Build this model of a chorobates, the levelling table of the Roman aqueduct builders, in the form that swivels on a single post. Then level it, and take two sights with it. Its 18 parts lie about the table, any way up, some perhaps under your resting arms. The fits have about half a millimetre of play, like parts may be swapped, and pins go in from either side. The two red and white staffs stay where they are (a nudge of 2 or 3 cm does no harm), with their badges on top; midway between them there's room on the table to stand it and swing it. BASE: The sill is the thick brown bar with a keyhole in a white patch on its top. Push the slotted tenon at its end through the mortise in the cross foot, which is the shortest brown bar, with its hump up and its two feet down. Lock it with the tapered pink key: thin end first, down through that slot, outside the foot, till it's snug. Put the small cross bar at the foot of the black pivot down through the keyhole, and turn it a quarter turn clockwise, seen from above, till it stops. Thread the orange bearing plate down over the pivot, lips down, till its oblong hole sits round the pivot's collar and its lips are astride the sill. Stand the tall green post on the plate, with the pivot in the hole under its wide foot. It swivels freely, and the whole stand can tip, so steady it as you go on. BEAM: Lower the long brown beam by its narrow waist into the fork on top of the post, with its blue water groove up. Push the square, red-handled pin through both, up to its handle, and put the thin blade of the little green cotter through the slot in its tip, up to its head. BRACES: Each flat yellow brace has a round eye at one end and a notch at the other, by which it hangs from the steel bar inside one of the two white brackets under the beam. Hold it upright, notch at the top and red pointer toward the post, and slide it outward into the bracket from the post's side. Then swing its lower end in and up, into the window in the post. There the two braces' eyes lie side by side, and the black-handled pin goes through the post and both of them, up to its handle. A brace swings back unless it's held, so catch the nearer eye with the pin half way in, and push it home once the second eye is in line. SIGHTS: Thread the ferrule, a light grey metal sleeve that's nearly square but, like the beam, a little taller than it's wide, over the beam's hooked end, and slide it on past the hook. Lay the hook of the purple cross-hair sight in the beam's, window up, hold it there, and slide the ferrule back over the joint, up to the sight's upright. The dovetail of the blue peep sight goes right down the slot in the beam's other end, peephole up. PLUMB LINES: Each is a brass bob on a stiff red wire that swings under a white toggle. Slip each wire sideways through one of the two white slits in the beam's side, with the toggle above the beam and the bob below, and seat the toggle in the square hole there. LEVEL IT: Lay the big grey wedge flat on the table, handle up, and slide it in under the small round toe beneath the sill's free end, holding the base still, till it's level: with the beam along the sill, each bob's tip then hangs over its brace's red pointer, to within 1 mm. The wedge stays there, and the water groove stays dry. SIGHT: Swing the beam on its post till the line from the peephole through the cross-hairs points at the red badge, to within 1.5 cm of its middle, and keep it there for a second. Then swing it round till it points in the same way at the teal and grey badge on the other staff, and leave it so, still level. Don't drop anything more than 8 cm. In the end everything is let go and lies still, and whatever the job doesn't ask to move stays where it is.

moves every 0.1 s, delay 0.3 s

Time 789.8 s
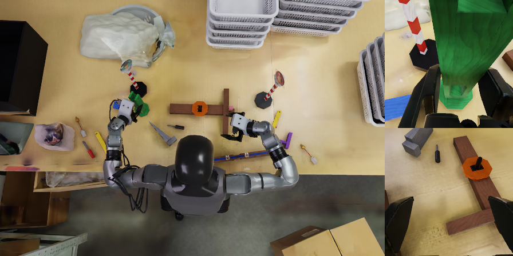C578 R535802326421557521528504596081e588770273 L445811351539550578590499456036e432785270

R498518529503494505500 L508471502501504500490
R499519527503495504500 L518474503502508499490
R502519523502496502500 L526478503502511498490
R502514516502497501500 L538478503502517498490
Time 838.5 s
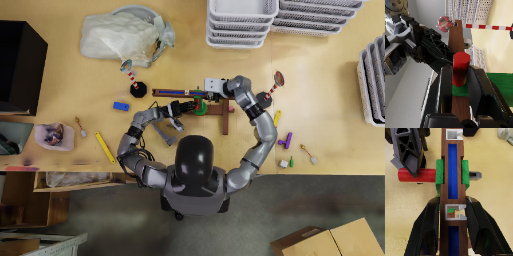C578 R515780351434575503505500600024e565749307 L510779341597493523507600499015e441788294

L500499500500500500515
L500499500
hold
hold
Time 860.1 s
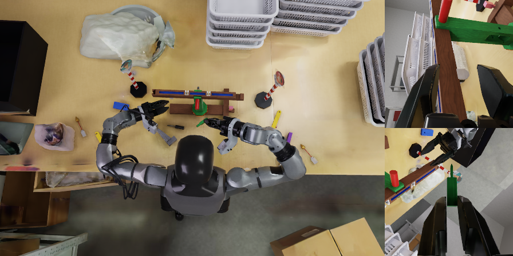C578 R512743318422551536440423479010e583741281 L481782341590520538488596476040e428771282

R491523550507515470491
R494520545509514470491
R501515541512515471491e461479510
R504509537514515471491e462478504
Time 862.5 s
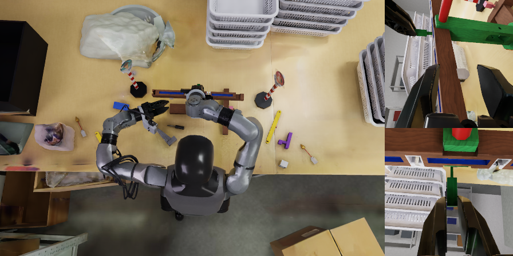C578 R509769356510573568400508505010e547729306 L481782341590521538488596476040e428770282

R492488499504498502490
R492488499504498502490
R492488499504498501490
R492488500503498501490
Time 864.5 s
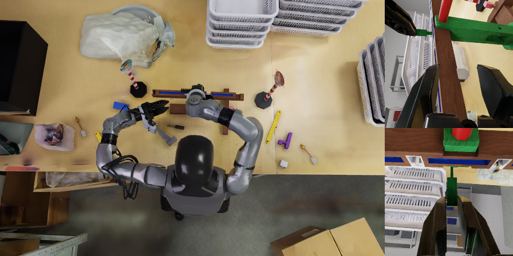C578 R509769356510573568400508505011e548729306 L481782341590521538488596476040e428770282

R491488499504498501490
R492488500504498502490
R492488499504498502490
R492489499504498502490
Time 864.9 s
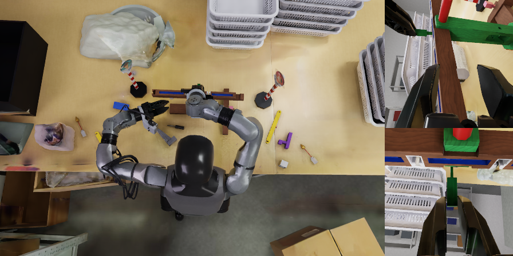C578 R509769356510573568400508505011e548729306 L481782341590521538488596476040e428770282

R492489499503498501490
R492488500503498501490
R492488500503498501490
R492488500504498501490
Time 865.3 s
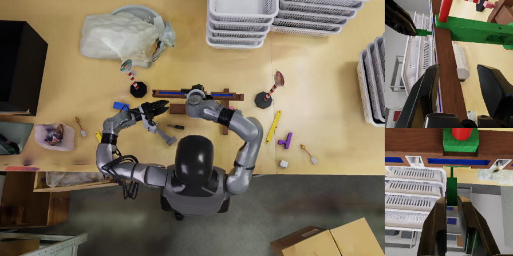C578 R509769356509573568400508505011e548729306 L481782341590521538488596476040e428770282

R491489499504498501490
R491489499504498502490
R491489499503498502490
R491489499503498501490
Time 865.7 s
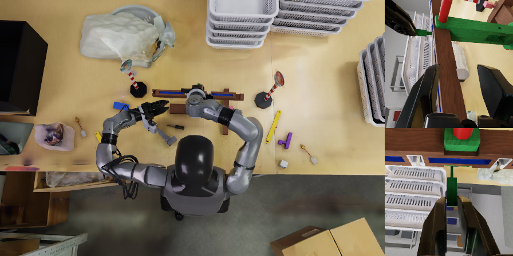C578 R509769356510573568400508505011e548729306 L481782341590521538488596476040e428770282

R492488499503498501490
R492488499504498501490
R492488499504498501490
R492488500504498502490
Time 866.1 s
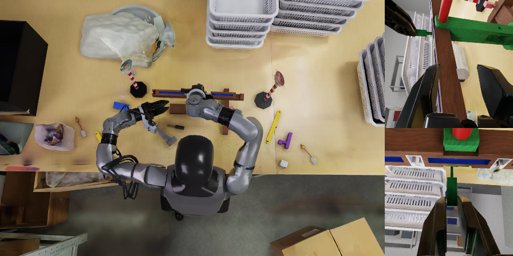C578 R509769356510573568400508505011e547729306 L481782341590521538488596476040e428770282

R492488500504498502490
R492488500504498502490
R491486500506498503490
R489485501507499504490
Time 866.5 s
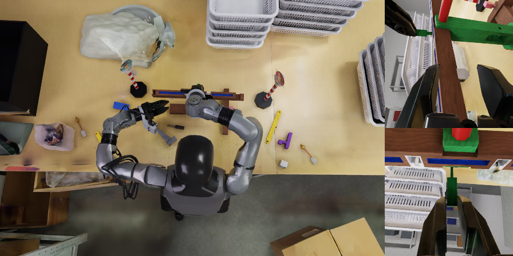C578 R509769356510573568400508505011e547729306 L481782341590521538488596476040e428770282

R490485501507499504490
R490485501506498503490
R491487499505497502490
R492487500505498502490
R491487500504498502490
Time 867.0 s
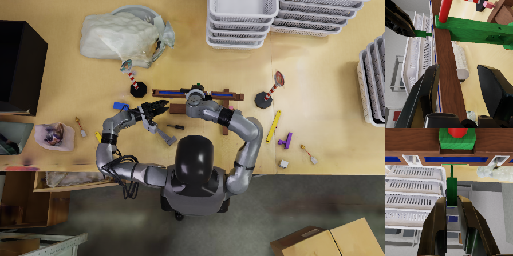C578 R508768356509571569400506506011e548729306 L481782341590521538488596476040e428770282

R492487500504498502490
R492487500504498502490
R491488499504498502490
R491487500504498502490
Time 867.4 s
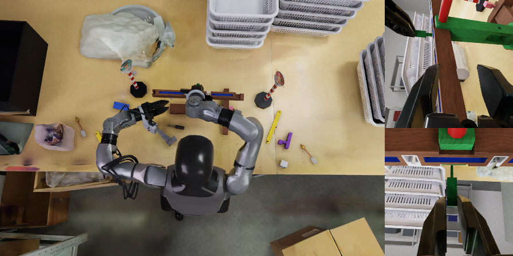C578 R508768356509571570400506506011e548729306 L481782341590521538488596476040e428770282

R491487500504498502490
R491487500504498502490
R491488499504497501490
R491488499504497501490
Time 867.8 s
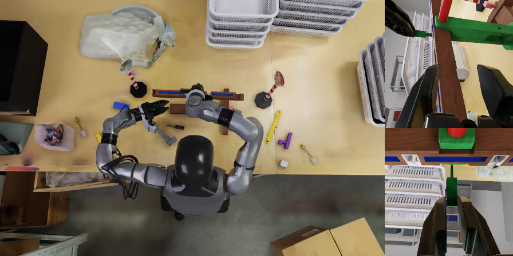C578 R508768356509571570400506506011e548729306 L481782341590521538488596476040e428770282

R490489499504497501490
R490490500504497501490
R490490500504497502490
R491489500504497502490
R491488499504498502490
R492488500504498501490
R492488500504498501490
R491488500504498501490
R491488500504498502490
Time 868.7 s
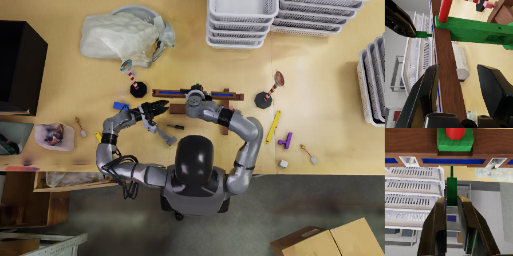C578 R508769356508571570400506505011e548729306 L481782341590521538488596476040e428770282

R491488500504498502490
R492487500504498502490
R492487500504498502490
R492488499504498501490
R492488499504498501490
R492488500504498502490
R492487500504498502490
R492487500504498502490
R492489500504498501490
R492491500504498501490
R493492500504498502490
R492493500504498502490
R492493500504498501490
R493492500504498501490e496493496
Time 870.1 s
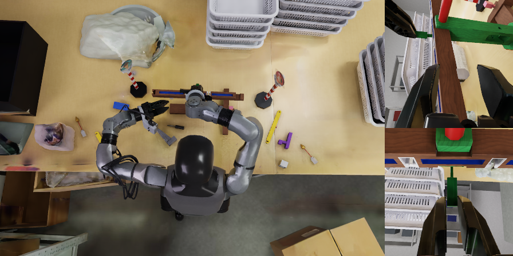C578 R507769356508571570400506505011e548730306 L481782341590521538488596476040e428770282

R492491500504498501490e496492495
R492491499503498501490
R492490500503498502490
R491489499504498501490
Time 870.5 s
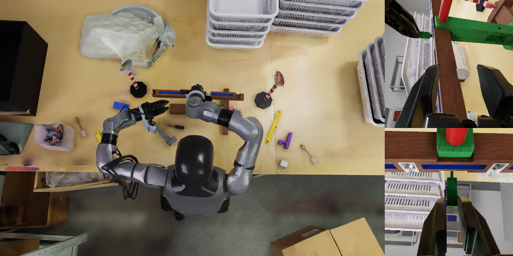C578 R508770356508571570400506505011e548730306 L481782341590521538488596476040e428770282

R491488499504498501490
R492488500504498501490
R491488499504498502490
R491488499504498502490
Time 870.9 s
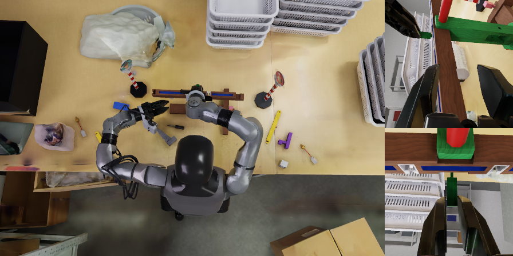C578 R508771356508571570400506505011e547729306 L481782341590521538488596476040e428770282

R491488499504498502490
R492488500504498501490
R492487500504498501490
R493490500503498501490
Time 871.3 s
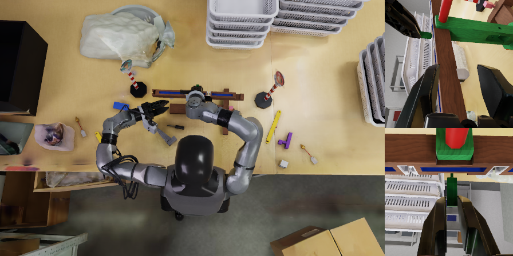C578 R508771356508571570400506505011e547729306 L481782341590521538488596476040e428770282

R493491499502498501490
R493491499502498501490
R493491499502498501490
R493491499502498502490
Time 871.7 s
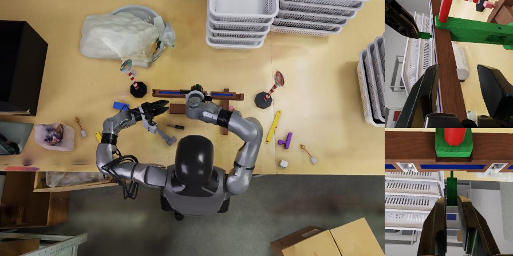C578 R507770356508570571400506505011e547729305 L481782341590521538488596476040e428770282

R493491500503498502490
R493491500503498501490
R494491500503499501490
R494492499
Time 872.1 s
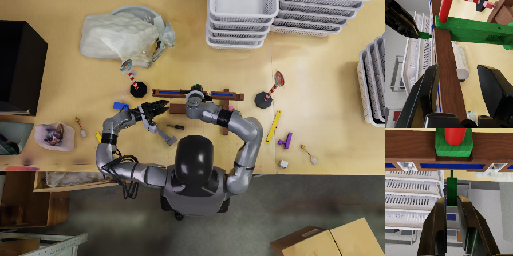C578 R507770356507570571400506505011e547729305 L481782341590521538488596476040e428770282

R494492499
R493492499502498501490
R493492499
R494492499
R494492500502498501490
R493492500503498501490
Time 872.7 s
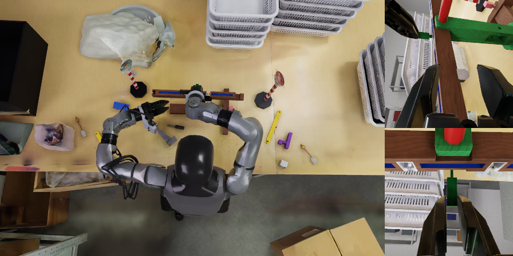C578 R507770356507570571400505505011e547729305 L481782341590521538488596476040e428770282

R494489500503499501490
R494486500503499502490
R493487499
R493489499
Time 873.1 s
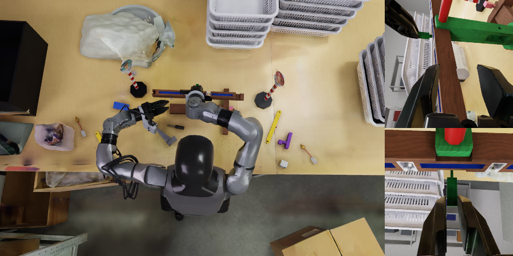C578 R507770356507570571400506505011e547729305 L481782341590521538488596476040e428770282

R494491499
R494491500
R494491500
R494491500
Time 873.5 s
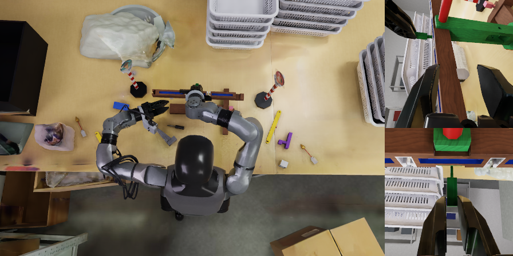C578 R507769357507570571400505505011e547728305 L481782341590521538488596476040e428770282

R494491499
R494491499
R495494499
R496495500
R496494500
R497494500
R496495499
R496495499
R496495499
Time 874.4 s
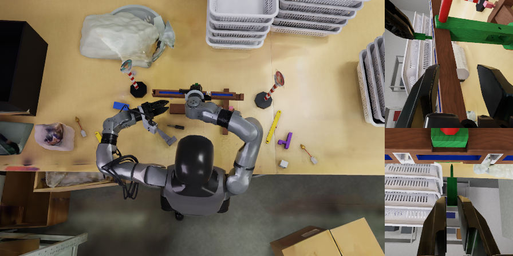C578 R506768357506569572400505504011e547728305 L481782341590521538488596476040e428770282

R496495499
R496495499
R496495499
R496495499
R496495499
R496495500
R497496500
R498497500
R499498500
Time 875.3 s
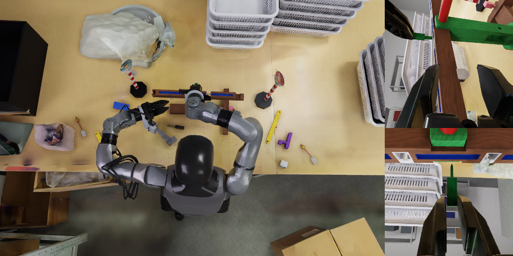C578 R506767356506569572400504504011e547728305 L481782341590521538488596476040e428770282

R499498500
R499498500
R499498500
hold
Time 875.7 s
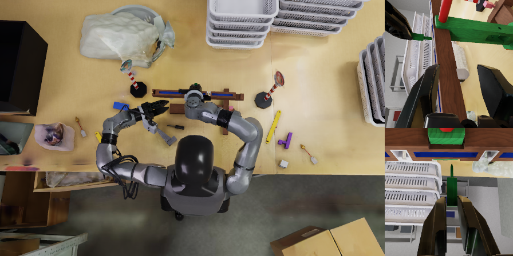C578 R506767356505569572400504504011e547728305 L481782341590521538488596476040e428770282

R499498500
R499498500
hold
hold
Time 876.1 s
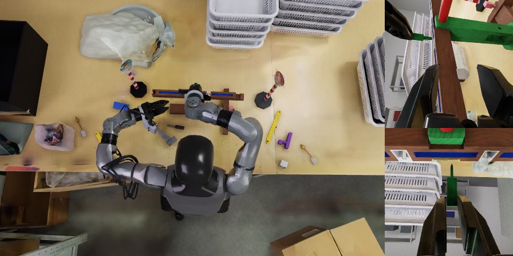C578 R506767356505569573400504504011e547728305 L481782341590521538488596476040e428770282

hold
hold
hold
hold
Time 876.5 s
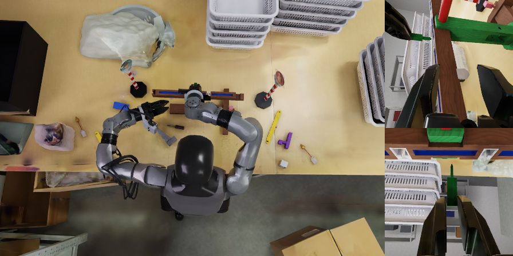C578 R506766356505568573400504504011e547728305 L481782341590521538488596476040e428770282

hold
hold
R501501500499500499490
R503501500498501499490
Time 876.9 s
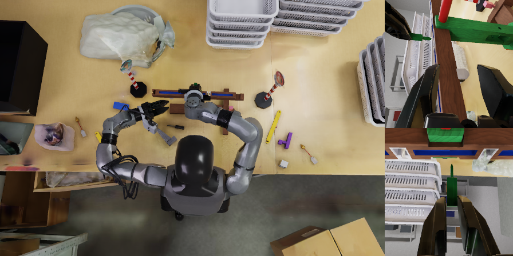C578 R506766356505568573400504504011e547728305 L481782341590521538488596476040e428770282

R504502501497501499490
R505502501497501499490
R505502501
R504504500
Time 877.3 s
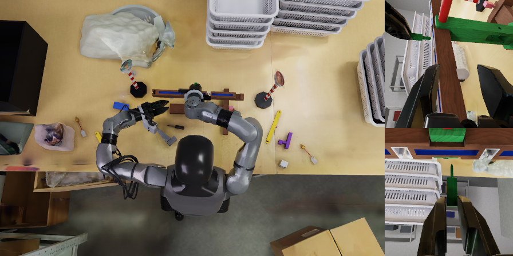C578 R506766356506569572400505504011e547728305 L481782341590521538488596476040e428770282

R503505501498501500490
R504506501
R504507501e499498498
R503507501e499497498
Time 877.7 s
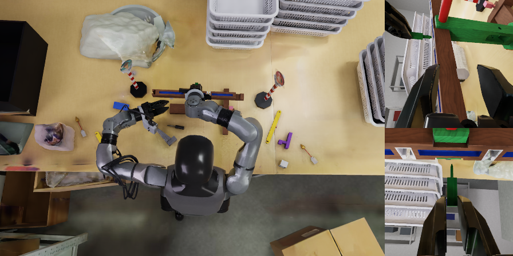C578 R507767356506570571400506504011e547728305 L481782341590521538488596476040e428770282

R503505501
R502504501
R501502500
R501502500
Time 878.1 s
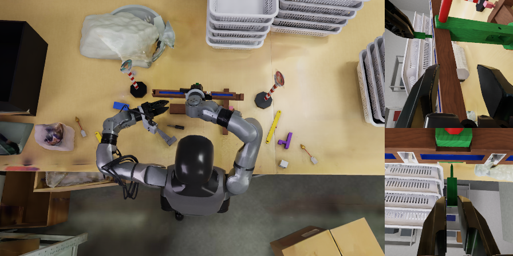C578 R507768357507571570400506505011e547727304 L481782341590521538488596476040e428770282

R501502500
R501502500
R501502500
R502501500
R502501500
R501501500
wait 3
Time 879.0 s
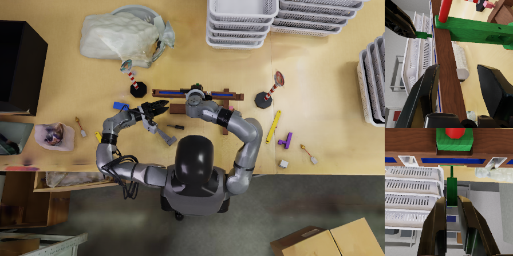C578 R508769357507571570400506505011e547727304 L481782341590521538488596476040e428770282

R502500501
R503500502
R502500502
R502500501
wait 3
R501502501
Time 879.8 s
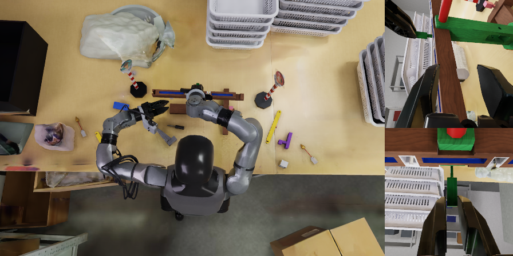C578 R508769357507572569400506505011e547727304 L481782341590521538488596476040e428770282

R501504501
R501504500
R501505500
R501505500
R501505501
R501504501
R501502501
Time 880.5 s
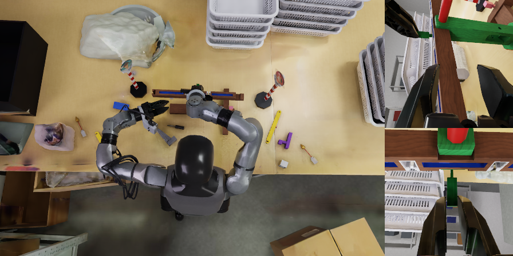C578 R508770357507572569400505505011e547727304 L481782341590521538488596476040e428770282

hold
hold
hold
R501503501
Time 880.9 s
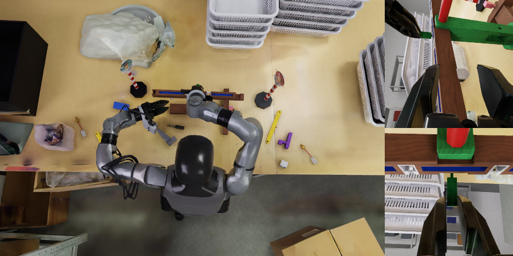C578 R508771357507572569400505505011e547728305 L481782341590521538488596476040e428770282

R501504501
R501505500
R501505500
R501504500
R501504500
R501504500
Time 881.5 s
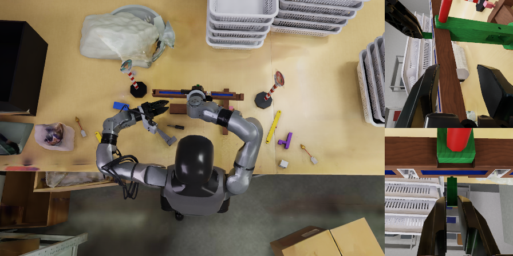C578 R508772357507572569400505505011e547728305 L481782341590521538488596476040e428770282

R501505500
R501505501
R501505501
R500503500
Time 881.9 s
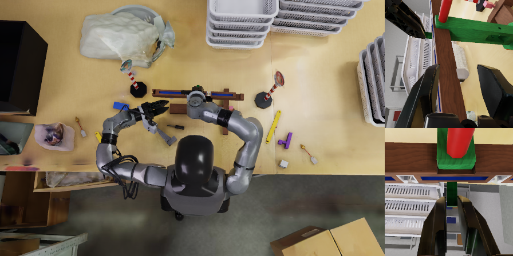C578 R508773357507572569400505505011e547729305 L481782341590521538488596476040e428770282

R500503499
R500503499
R500503499
R500503499
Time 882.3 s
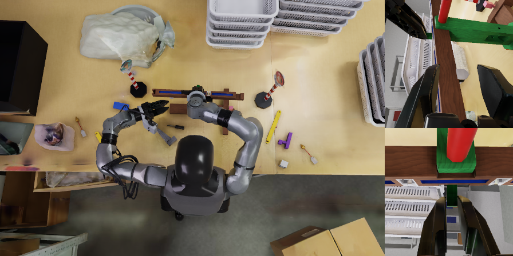C578 R508774357506572569400504505011e547729306 L481782341590521538488596476040e428770282

R500503499
R500503499
R500503499
R500502499
R501502499
R500502499
R500502499
R501502499
R500501500500500499526
R500501500500500500526
R500499500500500500519
R500497501
R500496501
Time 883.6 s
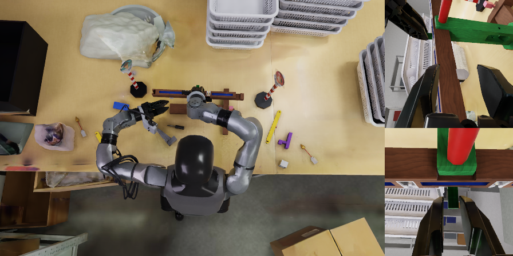C578 R508775357507572569400506505024e547729306 L481782341590521538488596476040e428770282

R500496501
R500496501
R500496502
R500496502
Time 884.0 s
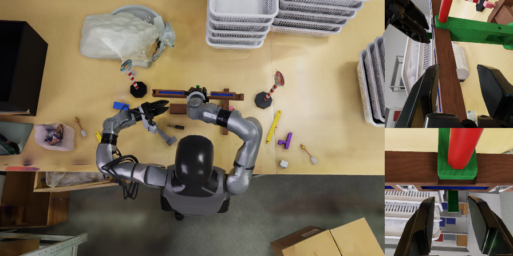C578 R508775357508572569400506504035e547729306 L481782341590521538488596476040e428770282

R500496502
R500496501
R500496501
R499496501
R499496501
R500496501
R499496501
R499497501
R499496501 L497502499498497499520
R499497500 L494503498496495498520
R499497501 L489504496493490497511
R499497500 L487501496492487495500
R499497500 L487502496491486494500
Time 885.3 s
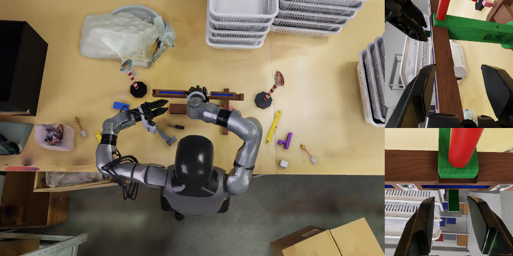C578 R508775357508572569400506505035e547729306 L480783340589522540489596473053e428770281

R499497500 L488496498493486493500
R499496501 L485498497492484493500
R499496501 L483498497491482493500
R499496501 L478502496488478492500
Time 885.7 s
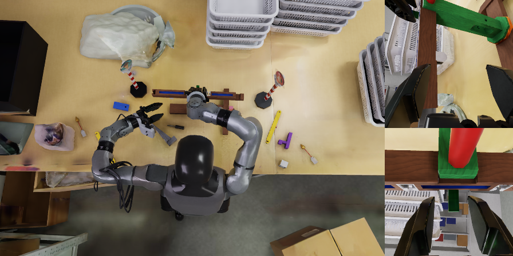C578 R508775357508572569400506504035e547729306 L474788338583526550497591458059e426764274

R499497501 L475505494486476492500
R499497500 L474508492484475492500
R499497500 L474510491482475492500
R499497500 L473513490481475491500
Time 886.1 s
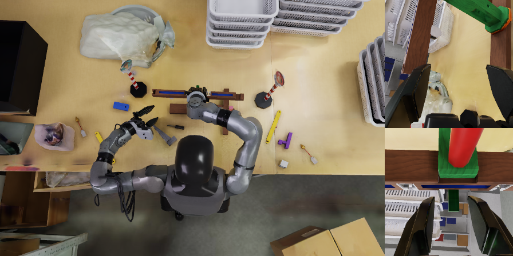C578 R508775357508572569400506505035e547729306 L466791335571528565516583446059e426764264

R499497500 L473514489481474491500
R499497500 L472515489481474491500
R499497500 L472515488480474491500
R499497500 L472515488480473491500
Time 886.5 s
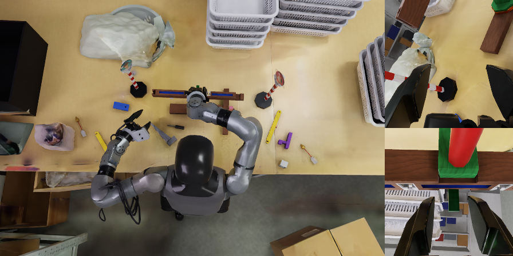C578 R508775357508572569400506505035e547729306 L456795332551538577543567439059e428762253

R499497500 L471516487480473491500
R499497500 L471517486480473491500
R499498500 L470518485480473492500
L470518484479473492500
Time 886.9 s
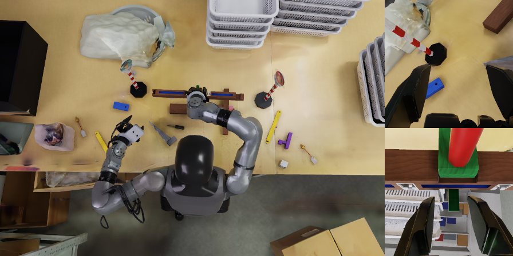C578 R508775357508572569400506505035e547729306 L447801328531552579568547443059e430759248

L471518485479473491500
L470518485479472491500
L467518483478471492500
L467518482478472492500
